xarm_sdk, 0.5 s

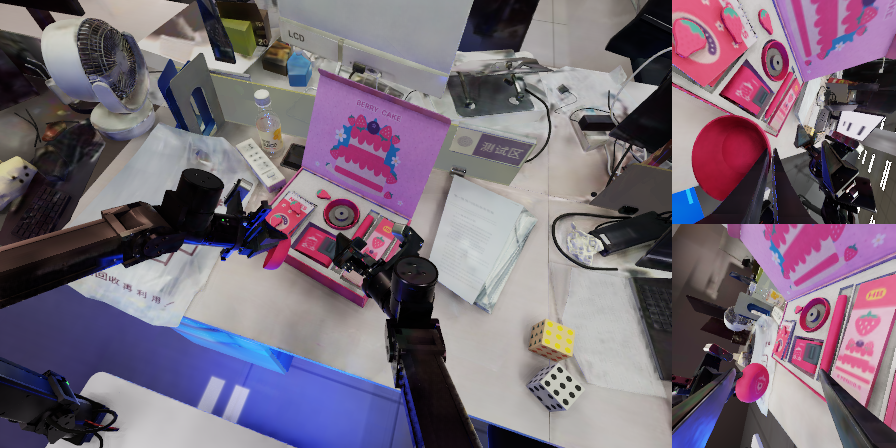R 417 -97 171, 64 68 -35, 14 -55 -82, 87. L 393 38 178, 45 -64 -62, 31 -54 78, 3. Camera 119 -162 756, 50 16 -85, 31 -95 0
right.set_servo_cartesian([416.7, -97.1, 171.5, -112.8, -26.8, -32.6])
right.set_gripper_position(840)
left.set_servo_cartesian([392.6, 37.7, 178.5, 128.6, -2.6, 33.0])
left.set_gripper_position(33)

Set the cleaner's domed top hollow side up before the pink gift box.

right.set_servo_cartesian([441.0, -115.5, 157.9, -139.3, -29.5, -26.3])
right.set_gripper_position(850)
left.set_servo_cartesian([380.9, 73.1, 135.6, 148.8, -15.4, 30.0])
left.set_gripper_position(0)
